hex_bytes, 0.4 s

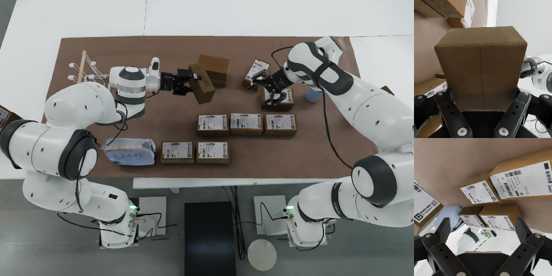R 186 933 553, -66 74 -13, 68 52 -52, 88. L -44 928 610, 96 28 7, 27 -96 6, 79. Camera 1135, -1 93 37, 100 1 0

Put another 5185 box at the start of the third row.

7A25D18779E46F04FB00067A96787059D8C484D8EC
